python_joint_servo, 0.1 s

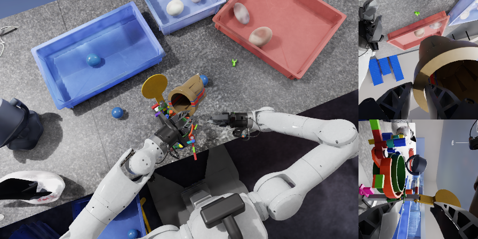R joints 46 -20 -93 -111 -31 -23 -56, 368 -165 230, 41 91 -4, 5 2 100, 44. L joints 127 35 -139 -127 87 -3 8, 380 -54 433, 38 -88 -28, 90 28 33, 14. Camera 191 77 1257, 22 -10 -97, -41 -91 0
right.servo_j([0.799, -0.347, -1.631, -1.942, -0.542, -0.403, -0.971])
right.gripper.move(0.044)
left.servo_j([2.221, 0.611, -2.430, -2.221, 1.527, -0.047, 0.144])
left.gripper.move(0.014)

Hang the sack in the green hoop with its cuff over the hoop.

right.gripper.move(0.043)
left.servo_j([2.126, 0.821, -2.396, -2.118, 1.432, -0.224, 0.283])
left.gripper.move(0.000)
